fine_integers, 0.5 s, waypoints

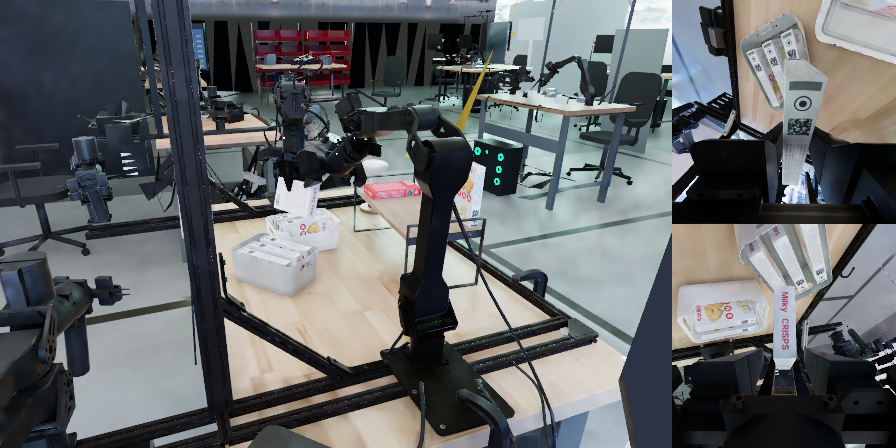R -74 -56 252, -41 62 -67, -91 -27 31, 44. L -105 20 228, -17 -44 -88, 91 27 -30, 22. Camera -385 -1024 572, 33 87 -38, 94 -35 0
-7364,-5564,25199,-20417,17453,11462,4361,-10504,1980,22763,16919,24004,-7086,2231

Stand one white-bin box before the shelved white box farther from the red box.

-8540,-3791,23385,-20437,17464,11452,3031,-10502,1993,22732,16923,24009,-7075,1902
